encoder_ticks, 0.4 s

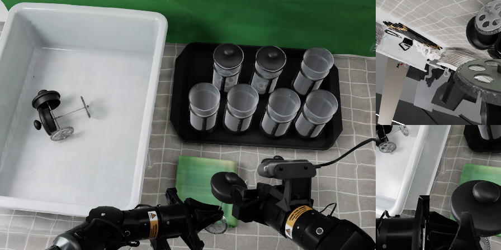R joints 47 64 -64 -6 48 42, 232 -69 281, 53 48 -70, 26 -88 -40, 46. L joints -39 80 -34 67 -33 107, 216 -17 162, 28 -87 -41, 81 44 -39, 4. Camera 14 21 1014, 42 3 -91, 8 -100 0
2581,2779,1322,1980,2589,2522,46,1600,2964,1661,2808,1676,3270,4

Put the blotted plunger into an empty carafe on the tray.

2581,2779,1322,1980,2589,2522,47,1598,2962,1662,2813,1671,3268,0
